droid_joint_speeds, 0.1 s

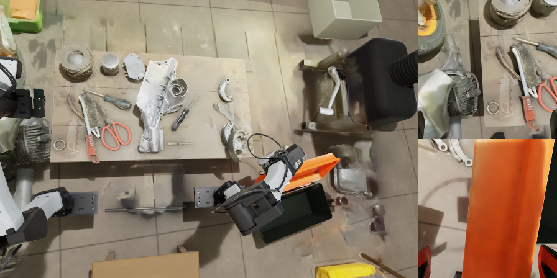R joints -57 72 33 -37 18 8, 79 -495 291, -13 -36 -92, -90 -34 26, 88. L joints 12 77 99 -84 5 12, 275 322 561, 46 1 -89, -2 -100 -2, 98. Camera 28 21 1278, 19 -25 -95, -4 -97 24

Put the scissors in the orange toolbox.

[0.06, -0.06, 0.18, -0.17, 0.01, 0.08, 0.09, 0.00, 0.00, 0.00, 0.00, 0.00, 0.00, 0.00]
